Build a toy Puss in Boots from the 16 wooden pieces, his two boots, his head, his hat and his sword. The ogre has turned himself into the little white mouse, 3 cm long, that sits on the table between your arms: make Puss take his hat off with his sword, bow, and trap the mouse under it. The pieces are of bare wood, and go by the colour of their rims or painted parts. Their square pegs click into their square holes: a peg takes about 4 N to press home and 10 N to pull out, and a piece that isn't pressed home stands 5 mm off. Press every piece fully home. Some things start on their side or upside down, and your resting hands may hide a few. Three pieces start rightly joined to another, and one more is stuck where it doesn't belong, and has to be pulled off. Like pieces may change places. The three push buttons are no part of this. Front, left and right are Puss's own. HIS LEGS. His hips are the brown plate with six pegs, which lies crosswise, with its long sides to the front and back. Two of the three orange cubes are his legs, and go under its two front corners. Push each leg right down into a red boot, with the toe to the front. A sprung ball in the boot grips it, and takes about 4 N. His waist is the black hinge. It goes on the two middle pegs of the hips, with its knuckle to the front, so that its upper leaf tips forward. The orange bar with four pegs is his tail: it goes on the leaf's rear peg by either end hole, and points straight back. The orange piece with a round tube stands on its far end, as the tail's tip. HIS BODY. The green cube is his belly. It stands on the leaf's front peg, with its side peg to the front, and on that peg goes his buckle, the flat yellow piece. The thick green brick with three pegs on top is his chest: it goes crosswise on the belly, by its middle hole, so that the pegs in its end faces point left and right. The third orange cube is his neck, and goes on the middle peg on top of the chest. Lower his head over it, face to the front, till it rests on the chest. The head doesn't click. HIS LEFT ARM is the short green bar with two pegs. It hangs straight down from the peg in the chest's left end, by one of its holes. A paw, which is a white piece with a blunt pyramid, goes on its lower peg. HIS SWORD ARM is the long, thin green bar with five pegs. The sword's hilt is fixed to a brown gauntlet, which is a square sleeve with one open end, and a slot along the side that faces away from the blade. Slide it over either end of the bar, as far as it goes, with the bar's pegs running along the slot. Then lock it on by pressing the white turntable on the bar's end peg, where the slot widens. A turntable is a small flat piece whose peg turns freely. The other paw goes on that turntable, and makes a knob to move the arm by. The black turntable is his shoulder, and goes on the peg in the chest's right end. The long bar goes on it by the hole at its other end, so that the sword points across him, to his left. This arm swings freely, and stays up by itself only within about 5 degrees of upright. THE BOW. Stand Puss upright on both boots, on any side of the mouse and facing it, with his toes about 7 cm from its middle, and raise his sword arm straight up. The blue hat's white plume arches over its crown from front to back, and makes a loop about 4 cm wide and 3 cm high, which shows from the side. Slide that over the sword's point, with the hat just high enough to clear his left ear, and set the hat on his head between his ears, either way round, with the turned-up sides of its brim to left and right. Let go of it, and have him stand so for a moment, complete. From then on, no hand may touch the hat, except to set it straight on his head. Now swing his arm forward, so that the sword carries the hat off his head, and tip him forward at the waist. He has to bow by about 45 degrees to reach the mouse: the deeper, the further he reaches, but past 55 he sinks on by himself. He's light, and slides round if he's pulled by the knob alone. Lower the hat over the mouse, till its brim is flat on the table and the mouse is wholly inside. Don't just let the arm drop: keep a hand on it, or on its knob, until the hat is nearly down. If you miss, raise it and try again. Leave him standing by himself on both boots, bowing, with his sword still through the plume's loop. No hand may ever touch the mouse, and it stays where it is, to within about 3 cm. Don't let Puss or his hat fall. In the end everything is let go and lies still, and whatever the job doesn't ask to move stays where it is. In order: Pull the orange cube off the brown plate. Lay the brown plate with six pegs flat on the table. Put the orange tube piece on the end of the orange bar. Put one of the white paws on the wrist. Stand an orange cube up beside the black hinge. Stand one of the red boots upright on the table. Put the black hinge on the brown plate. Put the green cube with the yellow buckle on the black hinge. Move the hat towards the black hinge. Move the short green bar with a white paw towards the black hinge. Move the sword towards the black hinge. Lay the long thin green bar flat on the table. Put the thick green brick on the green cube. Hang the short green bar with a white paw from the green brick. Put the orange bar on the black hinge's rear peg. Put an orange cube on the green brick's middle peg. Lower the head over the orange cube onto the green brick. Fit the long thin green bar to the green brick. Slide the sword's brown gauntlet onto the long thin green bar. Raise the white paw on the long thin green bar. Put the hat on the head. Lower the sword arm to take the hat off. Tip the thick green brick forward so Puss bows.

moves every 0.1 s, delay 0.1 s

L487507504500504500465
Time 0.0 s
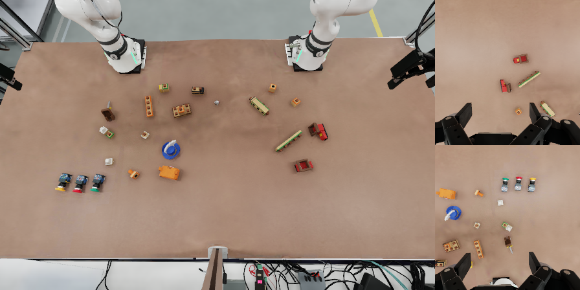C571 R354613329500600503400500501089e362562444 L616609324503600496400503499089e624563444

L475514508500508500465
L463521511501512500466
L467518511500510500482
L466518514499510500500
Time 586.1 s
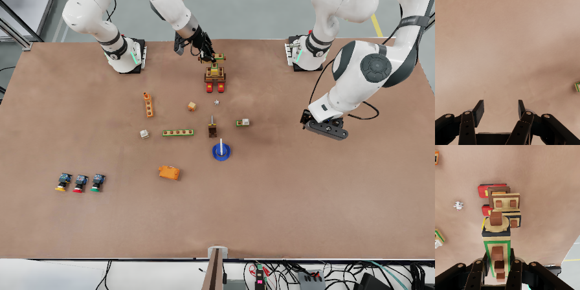C571 R493688424550587502501497600032e377563453 L590685329500600500407500538058e619565433

R503507496
R502506496
R502505496
R502505497
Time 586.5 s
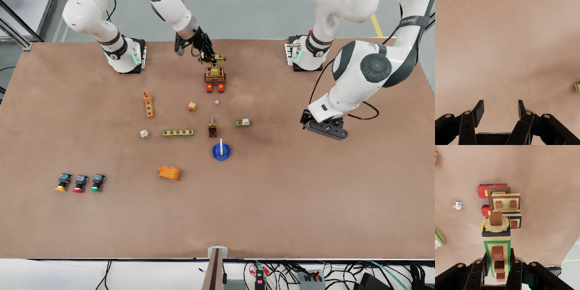C571 R493688423550587502501498600032e378563453 L590685329500600500407500538058e619565433

R502505498
R501504499
R501502499
hold
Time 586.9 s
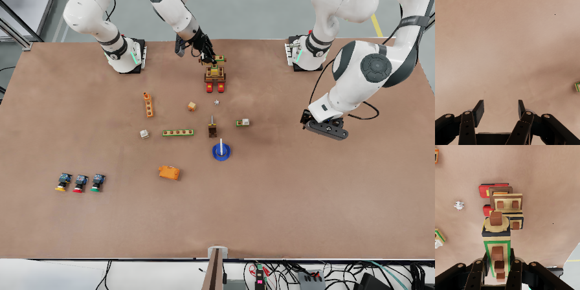C571 R494690423550586500501499600032e380563453 L590685329500600500407500538058e619565433

R500498499
R499498500
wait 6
R499501500
R498504500
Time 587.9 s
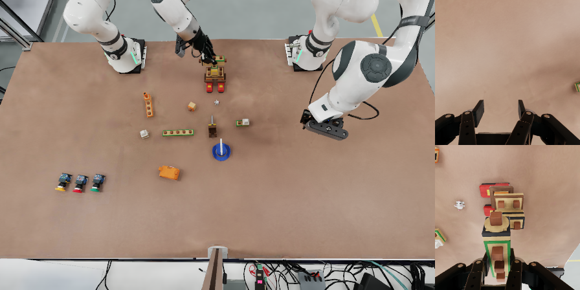C571 R494690422550586500501499600032e380563452 L590685329500600500407500538058e619565433

R499504500
R500504500
R500504501
R501503501
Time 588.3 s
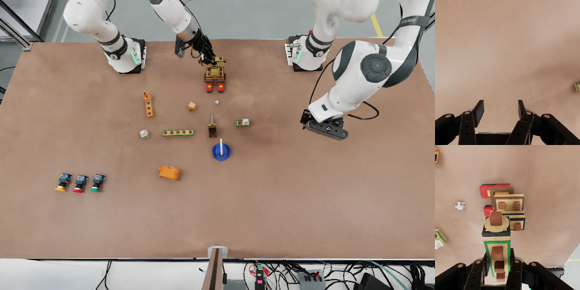C571 R493690422551586500501499600032e380563452 L590685329500600500407500538058e619565433

R501503501
R501503501
R501503500
R501503500
R501503499
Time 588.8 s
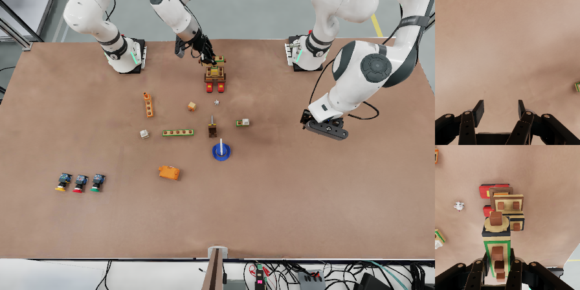C571 R493691423551586501501499600032e380564452 L590685329500600500407500538058e619565433

R501502499
hold
R502499499
R502499500
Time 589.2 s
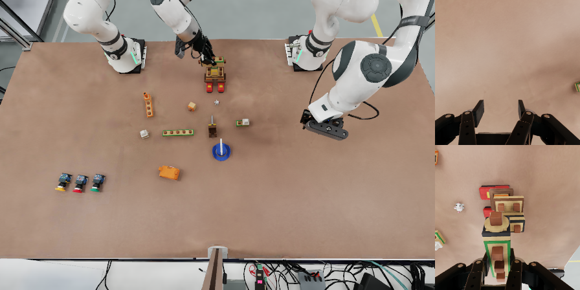C571 R493691423550586500501499600032e381564452 L590685329500600500407500538058e619565433

hold
hold
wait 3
R500502500
R500502500
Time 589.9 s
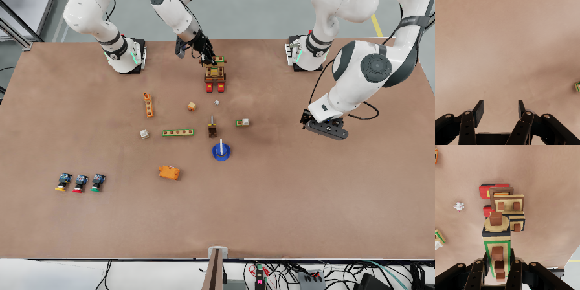C571 R494691423550586500501499600032e381564452 L590685329500600500407500538058e619565433

R500503500
R500503500
R500503499
R500503499
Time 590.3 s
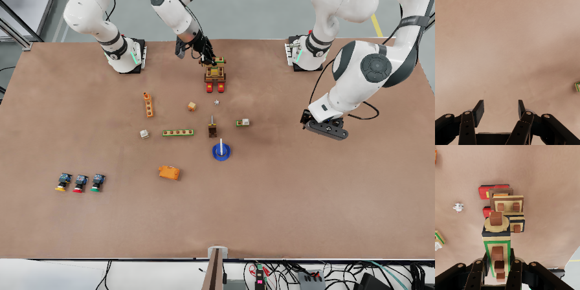C571 R493692423550586500501499600032e382564452 L590685330500600500407500538058e619565433

R501503500
R501502500
hold
hold
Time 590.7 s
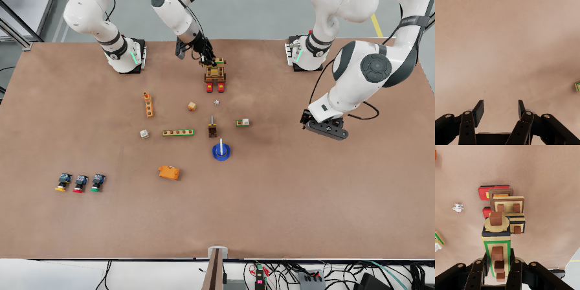C571 R494693423550586500501499600032e383564452 L590685330500600500407500538058e619565433

hold
hold
hold
R500501500
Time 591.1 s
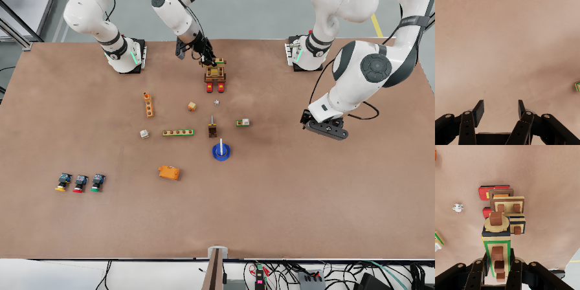C571 R494693423550586500501499600032e383564452 L590685330500600500407500538058e619565433

R500503500
R500506500
R499508500
R498510501
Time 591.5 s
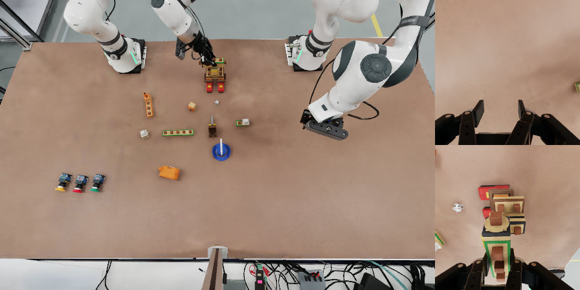C571 R494693423551586500501499600032e383564452 L590685330500600500407500538058e619565433

R497512501
R497512501
R497511501
R497510501
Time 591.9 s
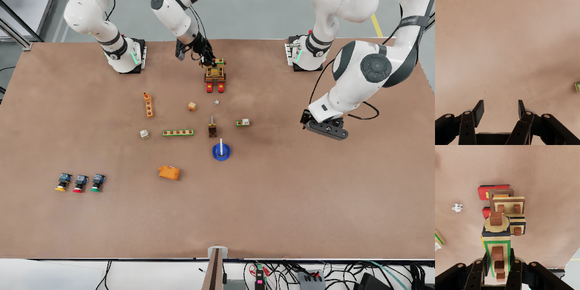C571 R493694423552586500501499600032e384564452 L590685330500600500407500538058e619565433

R497509501
R498508501
R497508501
R498504501
R499500500
R499496500
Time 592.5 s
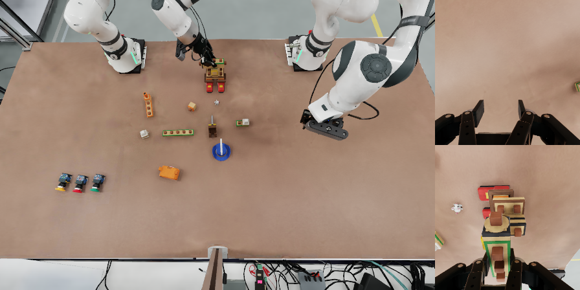C571 R494694423552586500501499600032e385565452 L590685330500600500407500538058e619565433

R499492499
R498492499
R498492499
R497493498
